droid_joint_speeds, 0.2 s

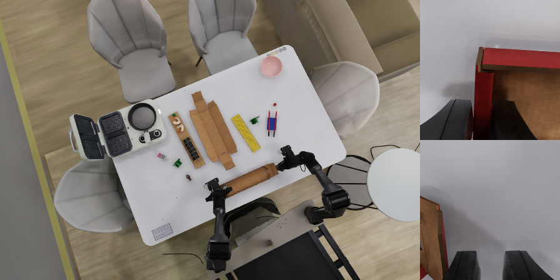R joints -8 100 -55 32 53 -28, 301 -238 27, 4 43 -90, 0 -90 -43, 13. L joints -26 109 -68 -3 53 -24, 303 140 25, -2 0 -100, -1 -100 0, 9. Camera 401 135 1497, 13 -5 -99, -42 -91 -1

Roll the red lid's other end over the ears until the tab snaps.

[-0.17, 0.13, 0.03, 0.45, 0.21, -0.50, 0.69, -0.01, 0.00, 0.00, 0.00, 0.00, -0.01, 1.00]
